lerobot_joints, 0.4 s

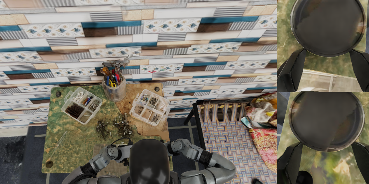R joints -32 -59 47 -34 17 30 44, 158 -42 36, -5 67 -74, 100 9 2, 64. L joints -14 61 -30 -45 -18 47 -42, 148 59 33, 4 -65 -76, -99 -10 4, 60. Camera -38 52 1095, 45 -2 -89, -3 -100 1
{"right_j1.pos": -32.0, "right_j2.pos": -58.7, "right_j3.pos": 47.1, "right_j4.pos": -33.7, "right_j5.pos": 16.6, "right_j6.pos": 29.6, "right_j7.pos": 43.6, "right_grip.pos": 78, "left_j1.pos": -14.3, "left_j2.pos": 61.3, "left_j3.pos": -29.9, "left_j4.pos": -45.1, "left_j5.pos": -18.4, "left_j6.pos": 46.8, "left_j7.pos": -41.8, "left_grip.pos": 74}

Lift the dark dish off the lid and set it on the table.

{"right_j1.pos": -29.8, "right_j2.pos": -59.9, "right_j3.pos": 47.0, "right_j4.pos": -29.7, "right_j5.pos": 15.7, "right_j6.pos": 23.6, "right_j7.pos": 44.7, "right_grip.pos": 77, "left_j1.pos": -16.3, "left_j2.pos": 57.9, "left_j3.pos": -34.0, "left_j4.pos": -45.5, "left_j5.pos": -15.8, "left_j6.pos": 48.4, "left_j7.pos": -39.3, "left_grip.pos": 74}
